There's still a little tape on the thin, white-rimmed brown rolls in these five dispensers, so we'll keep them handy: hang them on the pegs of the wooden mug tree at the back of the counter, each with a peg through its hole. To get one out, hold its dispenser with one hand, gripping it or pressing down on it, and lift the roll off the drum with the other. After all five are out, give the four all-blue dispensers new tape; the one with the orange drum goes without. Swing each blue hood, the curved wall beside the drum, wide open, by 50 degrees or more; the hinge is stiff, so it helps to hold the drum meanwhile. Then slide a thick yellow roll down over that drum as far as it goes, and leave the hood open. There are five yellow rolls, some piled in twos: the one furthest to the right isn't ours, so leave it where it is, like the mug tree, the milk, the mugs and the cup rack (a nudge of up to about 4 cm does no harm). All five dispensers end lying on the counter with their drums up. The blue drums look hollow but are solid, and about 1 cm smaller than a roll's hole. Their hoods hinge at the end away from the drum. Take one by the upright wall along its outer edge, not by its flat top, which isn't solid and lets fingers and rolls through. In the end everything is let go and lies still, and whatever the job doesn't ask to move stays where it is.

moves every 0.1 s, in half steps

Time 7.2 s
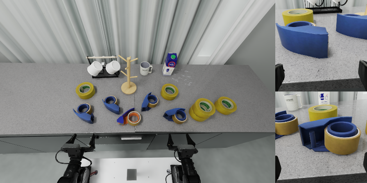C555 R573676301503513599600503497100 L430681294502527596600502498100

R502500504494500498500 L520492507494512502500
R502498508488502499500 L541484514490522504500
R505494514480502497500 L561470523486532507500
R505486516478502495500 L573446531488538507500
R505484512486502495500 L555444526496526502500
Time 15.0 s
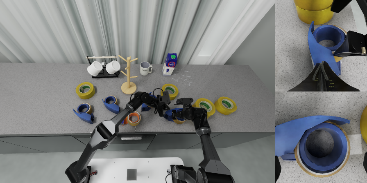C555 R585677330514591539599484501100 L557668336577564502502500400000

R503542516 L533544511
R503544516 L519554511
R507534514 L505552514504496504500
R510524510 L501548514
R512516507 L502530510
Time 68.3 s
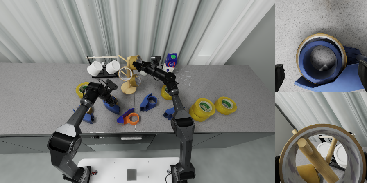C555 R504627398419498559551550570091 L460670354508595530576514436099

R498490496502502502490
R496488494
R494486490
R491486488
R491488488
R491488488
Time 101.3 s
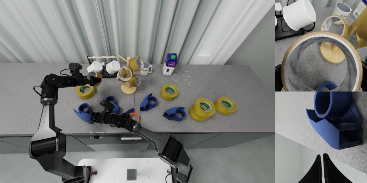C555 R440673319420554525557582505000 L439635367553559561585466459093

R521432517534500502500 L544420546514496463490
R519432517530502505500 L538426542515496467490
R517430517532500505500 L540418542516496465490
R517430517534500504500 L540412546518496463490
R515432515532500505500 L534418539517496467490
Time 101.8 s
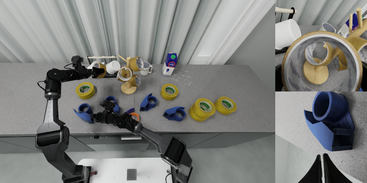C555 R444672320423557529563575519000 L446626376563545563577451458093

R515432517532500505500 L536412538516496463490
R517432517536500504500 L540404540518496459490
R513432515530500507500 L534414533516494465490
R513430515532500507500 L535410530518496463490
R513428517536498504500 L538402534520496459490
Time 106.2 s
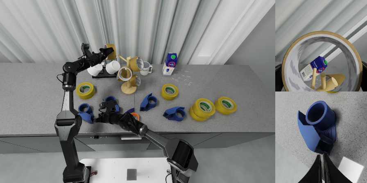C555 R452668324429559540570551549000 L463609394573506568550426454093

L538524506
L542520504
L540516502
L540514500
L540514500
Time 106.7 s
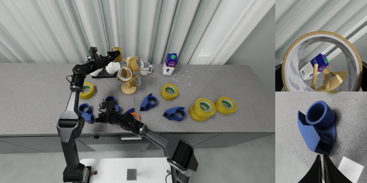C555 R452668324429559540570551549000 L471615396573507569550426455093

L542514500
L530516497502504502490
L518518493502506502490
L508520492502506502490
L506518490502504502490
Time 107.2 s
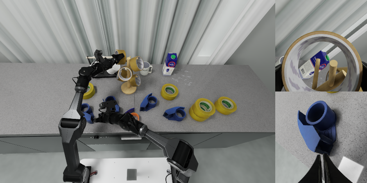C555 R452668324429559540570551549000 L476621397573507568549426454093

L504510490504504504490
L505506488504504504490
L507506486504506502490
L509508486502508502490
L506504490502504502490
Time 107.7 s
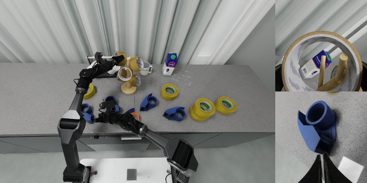C555 R452668324429559540570551549000 L476623397573506568549426454093

L502500494502502502490
L502498494
L506494490
L506496490
L506496490
L506496490
L505494488
L506496490
L506496490
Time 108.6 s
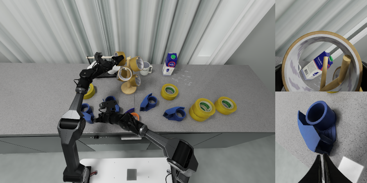C555 R452668324429559540570551549000 L475624398572506569550426455093

L506496492
L504496494
L502496496
L500496496
hold
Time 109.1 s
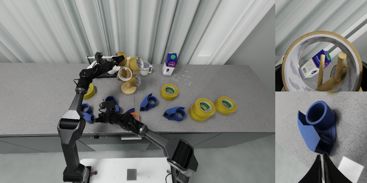C555 R452668324429559540570551549000 L476623396573506568549426453093

hold
hold
L500504502
L500504502
L500504502
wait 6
R490500504 L496506504500498500514
R482500511502500502500 L490510506498498500508
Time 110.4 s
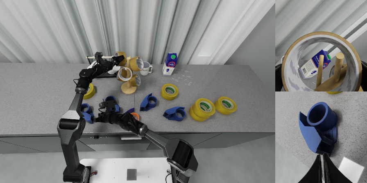C555 R452667324429558540570552549000 L476623396573506568549427453096

R473504517 L490512506498498500506
R467514520500500502500 L492512506
R465516522 L484506505
R463514524502500502500 L476500501
R463510524502500504500 L455500482
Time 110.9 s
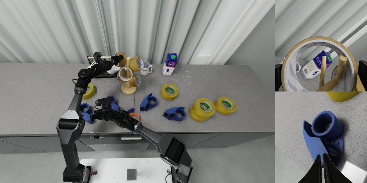C555 R445667329427555541568553550000 L473623396572506569550427454099

R463510524502500504500 L440498465
R475508515 L453498468
R475504515502500504500 L450504466494498502500
R471502517 L444520464484496507500
R475498513502500504500 L459524470484498505500
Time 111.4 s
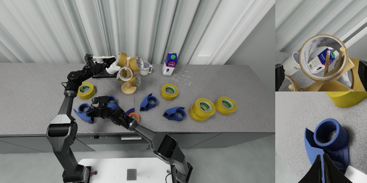C555 R438668333426552542567554551000 L462623389571511570553427457099

R475500513502500504500 L453536472480494509500
R473502515502500504500 L447548468474490511500
R477500513 L455546474476490509500
R477500513502500504500 L449548474474488511500
R477496513504500506500 L443554473473486513500
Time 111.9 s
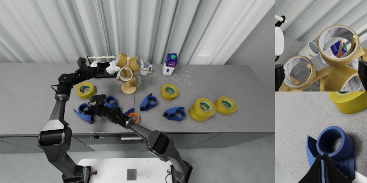C555 R433669336425550543566555552000 L454627383566524571560427468099

R480496511 L449552476474488511500
R478494511504500506500 L445556474473486513460
R477490513504500506500 L441562473471482515460
R478488511504500506500 L447558476472484511460
R480488511504500506500 L441560477473482513465
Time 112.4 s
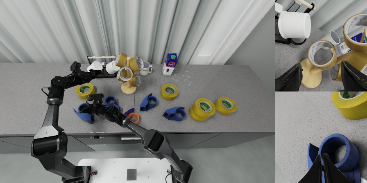C555 R428671340423547544564556553000 L443634374556544570572431487045

R480490511504500506500 L437564473471480515479
R482488509504500506500 L443560477475482513493
R484488507504500506500 L439562475473480513500
R486486507504500506500 L435566471471478515500
R488484505504500506500 L441562477475480515500
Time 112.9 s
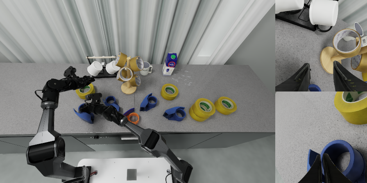C555 R424672342422544544562557554000 L435640367544560567579438503031

R494482500 L437564473473480517500
R498480498 L433568471471478517500
R500476496 L437564475475480515500
R500480498 L433564471473478517500
R498486498502500502500 L428566465473478521500
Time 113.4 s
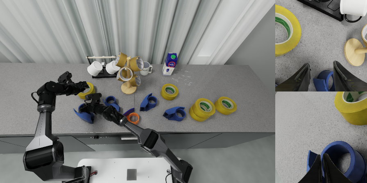C555 R423673343422544544562557554000 L425647358531574560584450519031

R500490498 L437560469475478519500
R500494498 L432562467475478521500
R500500498500500498500 L428564461473478523500
L434560467475480521500
R500502498 L434562461473480523500
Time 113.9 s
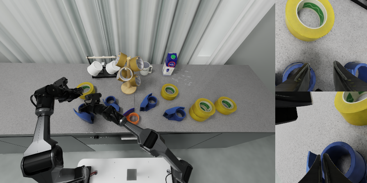C555 R423673343422543545562557554000 L416654348513586549587467536031

R502500498 L434566455469478527500
R502498496 L444560464475482523500
R502498496 L446558462475482523500
L452556464475486523500
R502500498 L454556464475488525500
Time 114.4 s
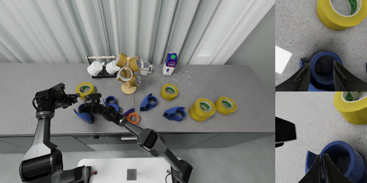C555 R423674343422544544562557554000 L409659339499593538586481548031

L456552468477488523500
L459546472479490521500
R502500498 L461542478483490521500
R502500498500500498500 L463540482483492519500
R502496498 L467538487485494517500
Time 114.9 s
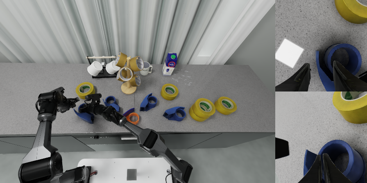C555 R423675343422544544563557553000 L406662333489595529584493554031

R500494498 L472536495487496513500
R500496498 L478534499488496511500
R500496498 L484532503490498506500
R502498498 L490534502490498504500
R500500498 L494534502490498500500
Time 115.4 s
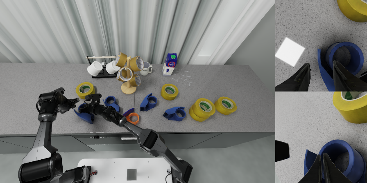C555 R423675343422544545563557553000 L406662332489595528584493554031

L492534504490498502500
L488532503490498504500
L482532501490498506500
L482534501490498506500
L482534501490498506500
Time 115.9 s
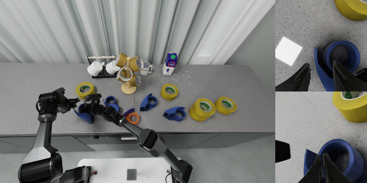C555 R423675343422545544563556553000 L408663332491595529584491554031

L480534503488498507500
L482528505490498506500
L484522505494498506500
L490512502
L494504504
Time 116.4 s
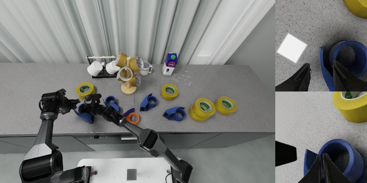C555 R423675343422545544563556553000 L406666332489596524583496555031

L498500504
hold
hold
hold
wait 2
R493518512500504494500 L500516502494500498500
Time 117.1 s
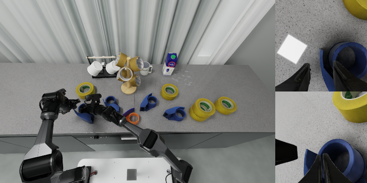C555 R423675343422545545563556554000 L406667332488596524583496555031

R485532523502506492500 L500528504490500498500
R487538521500506492500 L500526504490500498500
R493554512498504492500 L500528502490502498500
R496554506498502494500 L500528502490502498500
R498546504 L500526502490502498500
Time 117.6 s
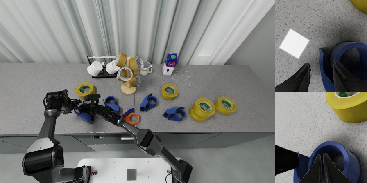C555 R422680345425548547567554552000 L406673334490598518583499555031

R498540504 L500522502492502498500
R498534504 L500518500492502498500
R496530504 L498514500494502498500
R496528502 L500512500494502498500
R496528502 L500512500494502498500
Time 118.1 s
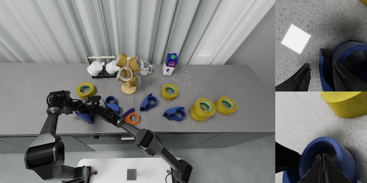C555 R422684346426548547567554551000 L405678334491599513584501555031

R498526502 L500506500
R498522502 L498502502
R498520502 L498498504
R498520500 L498496502
R498520500 L500494500
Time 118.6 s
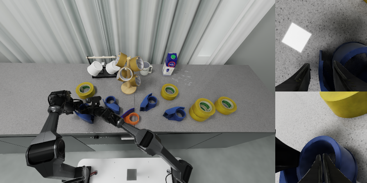C555 R421685346425547547567554552000 L405679335491599511584501555031

R500520500 L500492500
R500520500 L500492498
R500520500 L500492498
R500520500 L500494498
R500520500 L500496496
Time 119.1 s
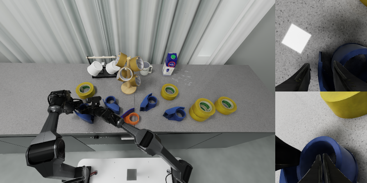C555 R421685346425546548566554552000 L405679335491599512584501554031

R500518500 L500498496
R500518500 L502498494
R500516500 L502498496
R500516500
R500516500
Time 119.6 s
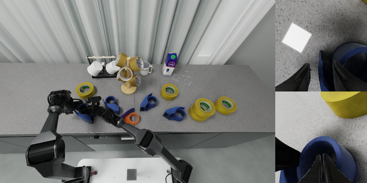C555 R421685346425546548566554552000 L405679335491599511584501554031

R500514500
R500514500
R500514500
R500512500
R500512500
R500512500 L496502492500492500480
R502510500 L493506484498484498480
R502510500 L493510480498478496491
R502510500 L493514474496476496500
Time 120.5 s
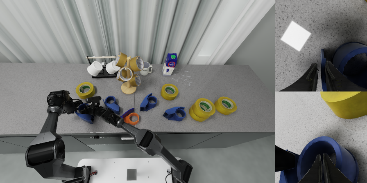C555 R421685346425546548566554552000 L405679334491599511580501560011

R502510500 L492514466496470494500
R502510500 L494512460498462494500
R502510500 L496512454498456492500
R502510500 L498512452498454492500
R502510500 L500512454498454492500
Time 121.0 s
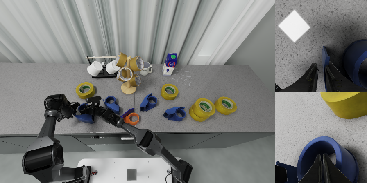C555 R421685346425546548566554552000 L404679326493599508562498579011

R502510500 L502512454496454494500
R502510500 L506514454496454494500
R502510500 L508514454496454494500
R502510500 L512514453496456494500
R502510500 L514516453496456494500
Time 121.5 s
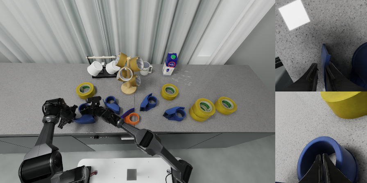C555 R421685346425546548566554552000 L406679319495600506535496594011

R502510500 L516516455496456494500
R502510500 L518516455496456494500
R502510500 L520518457496456496500
R502510500 L520518461494460496500
R502510500 L515518471494470498500
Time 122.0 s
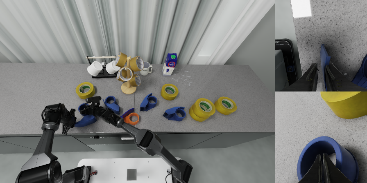C555 R421685346425546548566554552000 L410679312496600506505494600011

R502510500 L513518475494476498500
R502510500 L513518477494480498500
R502510500 L513518477494480498500
R502510500 L513518479494480498500
R502510500 L509518484492484500500
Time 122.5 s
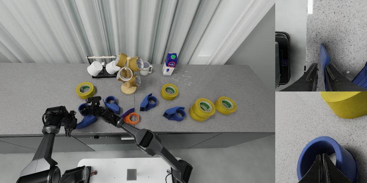C555 R421685346425546548566554552000 L413679309496600507490493599011

R502510500 L503518488492492500500
R502510500 L502516490492496500500
R502510500 L500512492494500500500
R502510500 L500510492496500500500
R502510500 L500512492
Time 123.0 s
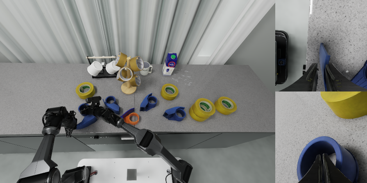C555 R421685346425546548566554552000 L413678309495600508488491599011

R502510500 L500514492
R502510500 L500516492494500500500
R502510500 L500518492492500500500
R502510500 L500518492492500500500
R502510500 L500518494492500500500
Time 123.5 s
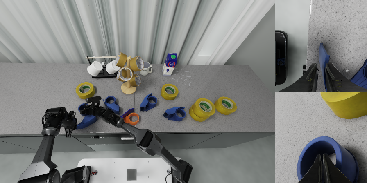C555 R421685346425546548566554552000 L413678308495600509488491599011

R502510500 L500518494492500500500
R502510500 L500514496494500500500
R502510500 L500510498
R502510500 L500506500
R502510500
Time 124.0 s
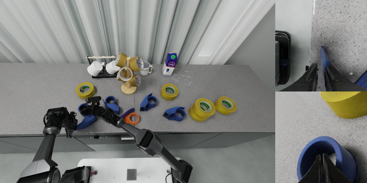C555 R421685346425545548566554552000 L413680308495600506488494599011

R502510500
R502510500
R502510500
R502510500 L500498500500500500519
R502510500 L500498500500500500519
R502510500 L500498500500500500509
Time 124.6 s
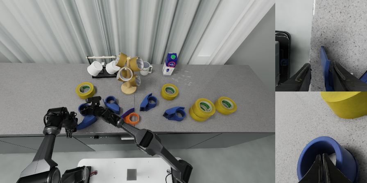C555 R421685346425545548566554552000 L413680308495600506488494599029

R502510500
R502510500
R502510500
R500480500500500502500 L500492502504500500500
R498448502502500506500 L500486502506500502500
R498422502506500510500 L500482502510500502500
R500424502506502510500 L500482502508500502500
R504398502509502516500 L500476502512500501500
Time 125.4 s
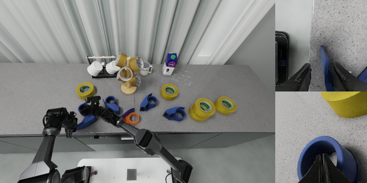C555 R421685346425547547567554552000 L413679307495600508488492599029

R508366500511502522500 L502472504514500503500
R508352498513502523500 L502470504514500503500
R524348493515500521500 L504464508518504503500
R538348488515500517500 L505456512520506503500
R548368496519498513500 L513456523520516505500
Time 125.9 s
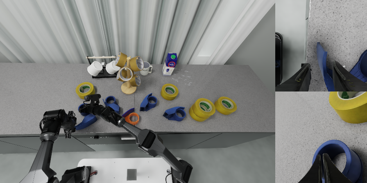C555 R423676344424546547566554553000 L414674307493598516489483598029

R550384510521496511500 L522458537518524503500
R553402524522496509500 L528464547514532503500
R553412532524496507500 L533468555512536503500
R552418534526494505500 L537476558508538502500
R550422534526492505500 L541482560508540502500
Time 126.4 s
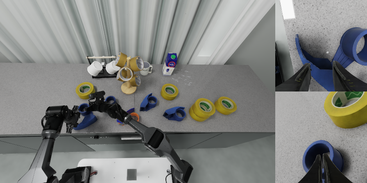C555 R431672346424547545565546561000 L418669314494597523509478597029

R550426534526492503500 L543482562508540502500
R551430532526492503500 L545482564508542502500
R551436530524490501500 L545480566508542502500
R551440526524488501500 L547480566510542502500
R551446524522488501500 L549480564510542502500
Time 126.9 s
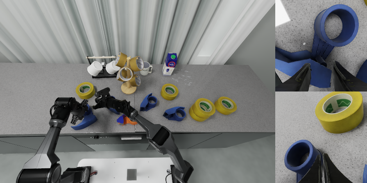C555 R441672353422546543560532574000 L427667326499597524539478590029

R551450520522486501500 L549478564512542501500
R549452518520486501500 L551476564512542503500
R547452514520484501500 L551476564514542503500
R546454510520482503500 L551476562514542503500
R546456508520482503500 L551474562514540501500
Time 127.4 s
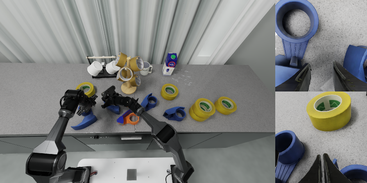C555 R450673358421545541553518583000 L436667337503597525563479575029

R544456506518480505500 L551472562516540501500
R542456502518480507500 L553470560518540501500
R540456498516478509500 L550470554518538501500
R536454496517478511500 L548468552518534501500
R524450491511482512500 L536468538516524499500
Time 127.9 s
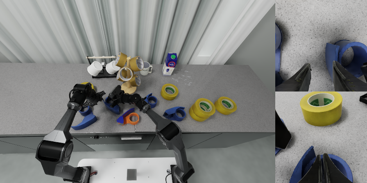C555 R459674363418542539545505589000 L444668347506596527580479556029

R520448489507484514500 L532466533516522497500
R515448485505484516500 L529464531516520497500
R513446485505484516500 L527464527516518497500
R507448482503486514500 L521468517514512497500
R501452478499488512500 L514470509512506495500
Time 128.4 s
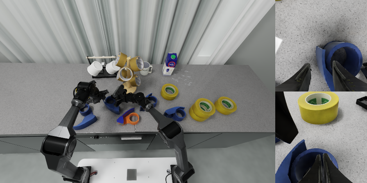C555 R462675365417541538541499591000 L447668351508596527586480547029

R497458474497488512500 L510472506510504496500
R497462472494488510500 L508474506510502496500
R497466472494486508500 L506476506508502496500
R497468472494486508500 L506478504508502496500
R497468472494488508500 L506478502508502496500
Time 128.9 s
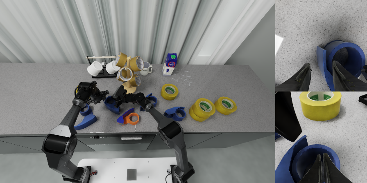C555 R463676364417542536539499592000 L448670351507596525586481547029

R495466476494490510500 L506472504508502496500
R495464476494490510500 L506470504510502496500
R495460478494490510500 L506468504510502496500
R495460478495490512500 L506466504512502495500
R493458478495490512500 L506466504512502495500
